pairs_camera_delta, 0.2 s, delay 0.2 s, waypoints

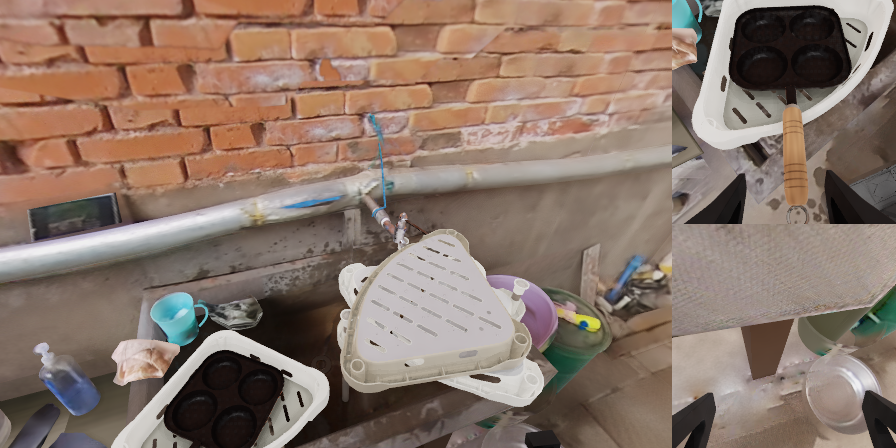R 346 439 617, 3 1 100, 99 -14 -3, 89. L -274 345 393, 20 15 97, 93 28 -24, 49. Base. Camera 737, 1 -81 -59

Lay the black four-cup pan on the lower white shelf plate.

R: position x=+0 y=-1 z=+0 rotation rx=-0.1 ry=+0.0 rz=-0.1 | L: position x=+1 y=-1 z=-2 rotation rx=+0.0 ry=+0.0 rz=-0.5 grip=+1 | base forward=+0 left=+0 turn_left=+0.0
